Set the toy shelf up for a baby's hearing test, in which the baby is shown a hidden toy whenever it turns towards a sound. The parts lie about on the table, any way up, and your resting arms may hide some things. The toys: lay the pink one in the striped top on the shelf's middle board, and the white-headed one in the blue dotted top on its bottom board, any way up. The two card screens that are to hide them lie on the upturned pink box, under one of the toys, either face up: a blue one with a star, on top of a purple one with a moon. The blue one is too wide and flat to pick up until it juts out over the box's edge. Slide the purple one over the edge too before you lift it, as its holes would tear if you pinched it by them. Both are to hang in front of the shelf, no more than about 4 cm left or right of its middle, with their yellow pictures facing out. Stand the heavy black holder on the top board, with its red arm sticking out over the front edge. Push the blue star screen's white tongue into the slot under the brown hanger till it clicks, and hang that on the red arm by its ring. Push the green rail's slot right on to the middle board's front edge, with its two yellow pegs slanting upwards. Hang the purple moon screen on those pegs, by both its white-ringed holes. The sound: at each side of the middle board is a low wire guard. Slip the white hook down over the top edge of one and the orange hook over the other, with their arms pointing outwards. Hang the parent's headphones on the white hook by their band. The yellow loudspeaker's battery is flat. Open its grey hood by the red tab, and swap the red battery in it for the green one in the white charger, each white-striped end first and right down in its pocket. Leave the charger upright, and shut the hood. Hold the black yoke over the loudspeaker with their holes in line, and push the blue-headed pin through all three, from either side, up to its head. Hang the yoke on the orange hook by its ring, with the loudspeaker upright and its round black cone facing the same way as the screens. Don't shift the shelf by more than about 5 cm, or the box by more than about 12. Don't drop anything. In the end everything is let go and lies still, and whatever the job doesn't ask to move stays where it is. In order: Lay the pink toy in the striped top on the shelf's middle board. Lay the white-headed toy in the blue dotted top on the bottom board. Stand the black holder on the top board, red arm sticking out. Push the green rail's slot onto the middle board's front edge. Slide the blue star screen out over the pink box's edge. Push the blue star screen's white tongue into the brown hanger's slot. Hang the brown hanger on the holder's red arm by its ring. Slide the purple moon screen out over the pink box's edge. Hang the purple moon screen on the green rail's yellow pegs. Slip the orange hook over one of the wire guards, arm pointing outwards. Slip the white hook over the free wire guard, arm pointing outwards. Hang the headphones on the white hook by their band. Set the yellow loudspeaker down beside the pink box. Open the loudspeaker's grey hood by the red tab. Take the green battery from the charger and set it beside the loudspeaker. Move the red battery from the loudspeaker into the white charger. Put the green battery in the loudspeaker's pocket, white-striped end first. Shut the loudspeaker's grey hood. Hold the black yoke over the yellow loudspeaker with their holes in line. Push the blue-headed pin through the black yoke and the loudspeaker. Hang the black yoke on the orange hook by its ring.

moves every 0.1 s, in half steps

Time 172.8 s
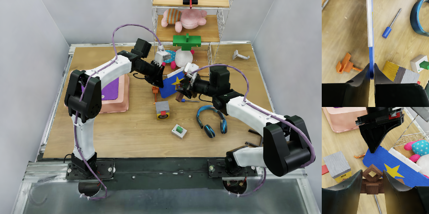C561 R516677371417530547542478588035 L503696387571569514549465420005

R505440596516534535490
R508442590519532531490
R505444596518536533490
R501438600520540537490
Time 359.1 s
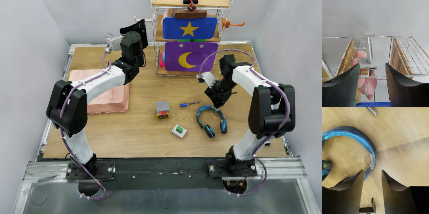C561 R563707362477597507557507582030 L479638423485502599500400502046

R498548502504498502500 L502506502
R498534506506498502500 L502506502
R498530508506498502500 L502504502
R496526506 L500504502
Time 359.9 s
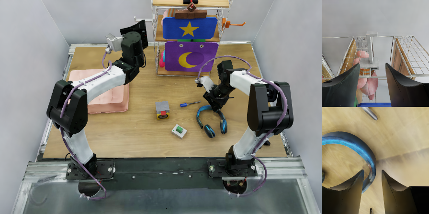C561 R563714363476597508556507582030 L479639423485502599500400503046

R498526500
R498520498
R498514498
R498510498
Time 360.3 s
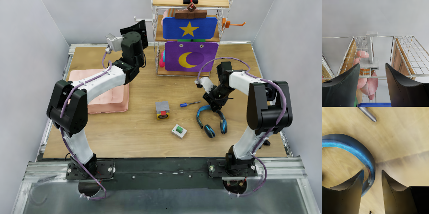C561 R563716363476597509556506583030 L479639423485502599500400503046

R498510496
R500510496
R500508496
R500504498
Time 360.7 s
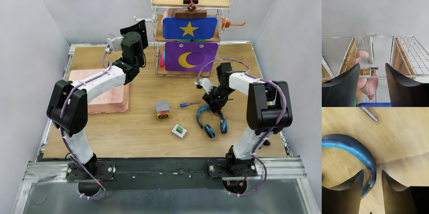C561 R563717363476597509556506583030 L479639423485502599500400503046

hold
hold
R500500500500500500470
R500498500500500500470
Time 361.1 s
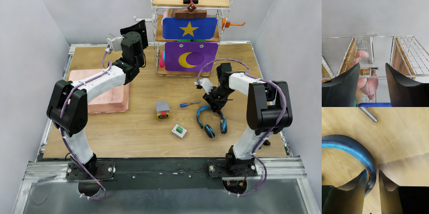C561 R562717363476597509556506583014 L479639423485502599500400503046

R500500500500500500480
R500500498498500500494
R500500496498500500494
R500500496498500500494
R500500496
hold
hold
R500500496
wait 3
R500472502502500500494 L497496470506510496500
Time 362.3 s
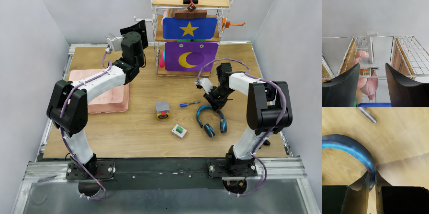C561 R562717363476597510556506583007 L479639423485502599500400502046

R500446506 L493492442510520490500
R500434510506500500494 L492492428513526489500
R487410515512498507494 L490468409521532483500
R473396511515494513494 L495442404529538475500
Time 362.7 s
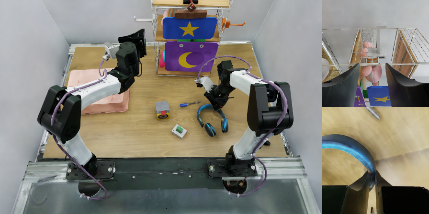C561 R562712362475597508556508583007 L478643414496502600499400502046

R472408507513494513494 L494448420527532479500
R450416506517490523494 L496454422527536479485
R434424507519486531494 L496456424527538479485
R437438509519488529494 L495470436523534483488
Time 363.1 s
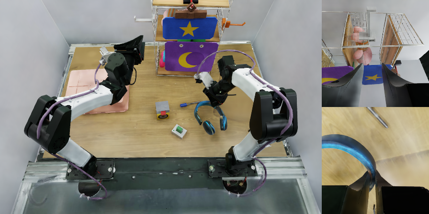C561 R558704361469594510552509585007 L478640405509494599491401494032

R431426517522486533494 L497464434525536485500
R427418520524486535494 L501458432527538483500
R433422525524486533494 L499466434525534487500
R427410528528486537494 L499466432527538487500
